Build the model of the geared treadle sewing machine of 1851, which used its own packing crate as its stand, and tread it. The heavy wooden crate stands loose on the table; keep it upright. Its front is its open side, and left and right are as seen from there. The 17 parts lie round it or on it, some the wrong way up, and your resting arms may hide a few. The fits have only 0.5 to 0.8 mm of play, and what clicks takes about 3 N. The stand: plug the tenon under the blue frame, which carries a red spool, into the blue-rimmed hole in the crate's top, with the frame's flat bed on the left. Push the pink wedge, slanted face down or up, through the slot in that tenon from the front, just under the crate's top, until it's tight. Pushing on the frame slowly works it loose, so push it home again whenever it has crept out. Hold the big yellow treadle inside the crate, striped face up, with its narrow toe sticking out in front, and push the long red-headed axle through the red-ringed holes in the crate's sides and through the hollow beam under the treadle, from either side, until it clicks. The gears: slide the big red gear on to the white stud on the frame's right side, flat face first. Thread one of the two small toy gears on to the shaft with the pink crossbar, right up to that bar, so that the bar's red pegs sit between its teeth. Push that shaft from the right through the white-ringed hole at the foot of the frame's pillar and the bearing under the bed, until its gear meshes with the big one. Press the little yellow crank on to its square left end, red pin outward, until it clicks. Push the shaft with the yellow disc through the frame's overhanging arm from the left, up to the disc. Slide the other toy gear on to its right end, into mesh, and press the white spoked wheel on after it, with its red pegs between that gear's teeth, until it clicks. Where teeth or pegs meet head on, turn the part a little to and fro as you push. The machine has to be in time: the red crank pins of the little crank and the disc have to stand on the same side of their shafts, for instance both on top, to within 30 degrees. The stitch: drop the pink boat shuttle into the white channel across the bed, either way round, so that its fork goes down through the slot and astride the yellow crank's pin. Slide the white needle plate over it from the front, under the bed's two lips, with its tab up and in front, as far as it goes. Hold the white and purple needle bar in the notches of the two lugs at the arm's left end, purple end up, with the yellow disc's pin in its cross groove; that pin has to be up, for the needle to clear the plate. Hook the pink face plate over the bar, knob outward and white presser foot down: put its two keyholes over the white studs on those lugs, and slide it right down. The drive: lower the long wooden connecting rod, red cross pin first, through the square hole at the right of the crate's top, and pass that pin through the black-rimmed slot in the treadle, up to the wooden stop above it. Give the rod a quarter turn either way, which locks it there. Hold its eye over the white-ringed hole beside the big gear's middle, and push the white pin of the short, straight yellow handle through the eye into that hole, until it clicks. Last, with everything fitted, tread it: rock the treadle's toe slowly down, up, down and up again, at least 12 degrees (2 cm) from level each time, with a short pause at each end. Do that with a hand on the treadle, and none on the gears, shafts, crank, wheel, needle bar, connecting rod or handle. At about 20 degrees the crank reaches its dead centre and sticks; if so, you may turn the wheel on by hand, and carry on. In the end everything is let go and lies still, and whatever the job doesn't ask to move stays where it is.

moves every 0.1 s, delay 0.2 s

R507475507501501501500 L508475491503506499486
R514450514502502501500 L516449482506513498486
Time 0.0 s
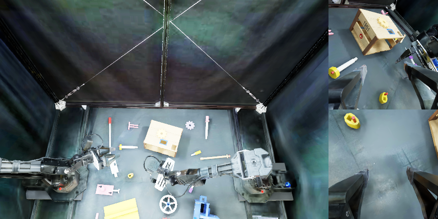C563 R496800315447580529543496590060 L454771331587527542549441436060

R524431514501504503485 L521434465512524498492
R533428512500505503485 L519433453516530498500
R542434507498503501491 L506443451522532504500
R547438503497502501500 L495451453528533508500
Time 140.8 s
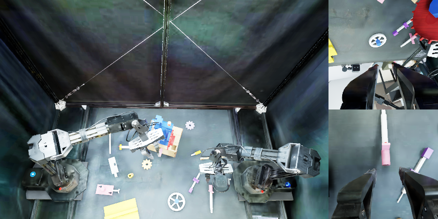C563 R567793300499588452400498499035 L499753320539586466590474536020

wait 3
R500507495
R500512491500499499500
R500514489
R500512489499498499500
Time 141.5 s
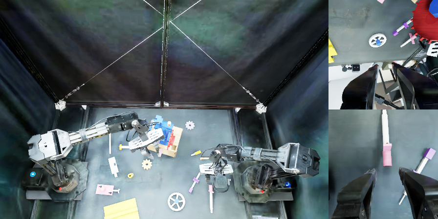C563 R568795299499588452400499500035 L499753320539586466590474536020

R500511491
R499508494
R499507496
R500507496
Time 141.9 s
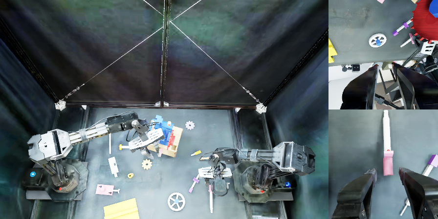C563 R567799296501587451400500498035 L499753320539586466590474536020

R500508497500501500500
R500508496
R500506497
R500503498
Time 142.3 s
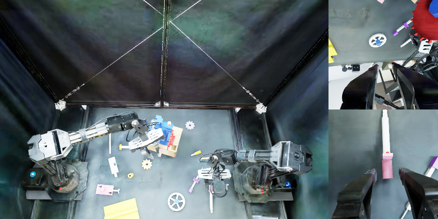C563 R567801295500587451400500499035 L499753320539586466590474536020

hold
hold
hold
hold
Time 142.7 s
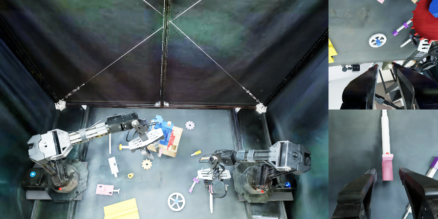C563 R567802295500587451400500499035 L499753320539586466590474536020

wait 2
R500500500500500500472
R500500500500500500472
R501500500500500500484
R500500500500500500493
R501500500500500500493
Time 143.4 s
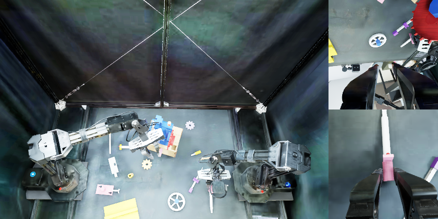C563 R567802294500587451400500499015 L499753320539586466590474536020

R500500500500500500493
R496485505502506500490 L481504491506514501540
R492469511503511501490 L462508482513528502540
R480459522506526503490 L450509478518537502526
R469455531509538506490 L447510478519540502506
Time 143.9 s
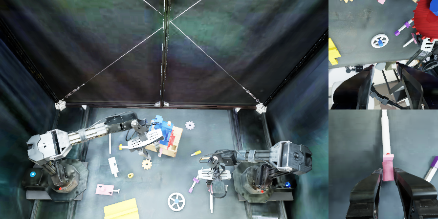C563 R567800295500587452400501503015 L496753319536587466592472526043

R466456535507545508490 L448510483519541502500
R466457536505546509490 L448511488519541502500
R468457536502546511490 L450512491518541503500
R470455536500546512490 L452512494517542503500
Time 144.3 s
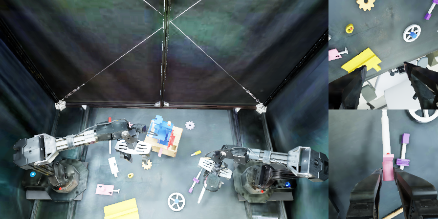C563 R559787303478590463412497547015 L479755313520594474592472473059

R472452535497545515490 L459514498516542505500
R474449535495544517490 L465516501516542505500
R478449534493541518490 L476520505515542507500
R481449532492538519490 L484523507515542507500
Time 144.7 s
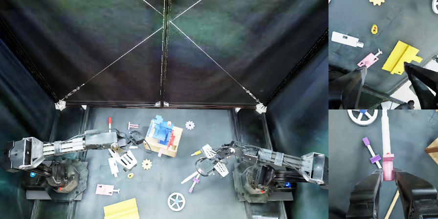C563 R551774313452586481452492587015 L464758311508599487565484426059

R485454527493531517490 L492524508514542509500
R488460523495525516490 L498524509514543510500
R491472516498514511490 L508523509513543510500
R494481511501507507490 L517521508513542510500
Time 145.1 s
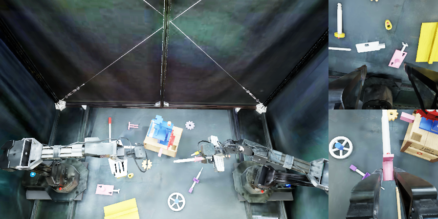C563 R546762321434575497494498600015 L459763313499600503518503402059

R495487507501503504490 L524524507512542511500
R495488507501502503490 L529525506511542511500
R495488506501502503490 L534529503511542512500
R495489506501502503490 L536531501511542512500
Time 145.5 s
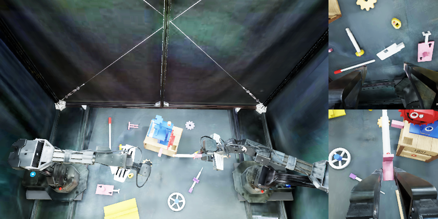C563 R546759323430572501502500600015 L464771316493598519464515408059

R496491505501502502490 L537535498510543513500
R498494504 L537536497510542514500
R499497502 L535539496510541515500
L533540495510540515500
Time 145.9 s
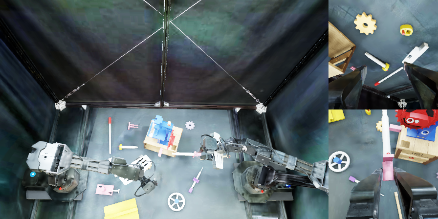C563 R545756324429570503503499600015 L475782317492594534421515441059

R499502497499498499490 L525537500508531512500
R498505493499496498490 L518532507506523509500
R499506493499497498490 L510519507504512505500
R499504495 L504509504502505503500
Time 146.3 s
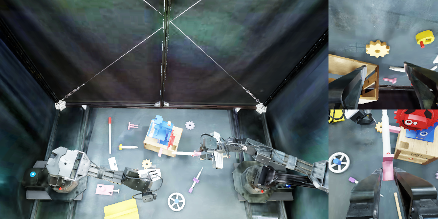C563 R544756324429570503503499600015 L485795317494589546402503482059

R500503496 L501503503
R500503497 L501501502
R500503497
R500503497
